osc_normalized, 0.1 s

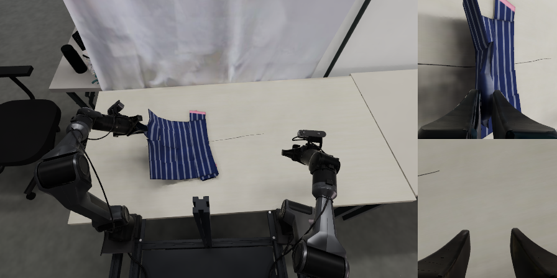R 208 -358 176, 59 -11 -80, -19 -98 -1, 36. L 337 238 184, 28 -61 -74, -1 -77 63, 11. Camera -175 -18 939, 51 0 -86, -4 -100 -2

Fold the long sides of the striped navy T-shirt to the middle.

[0.000, 0.000, 0.000, 0.000, 0.000, 0.000, 0.27, 0.005, 0.049, -0.069, -0.015, 0.000, -0.001, 1.00]
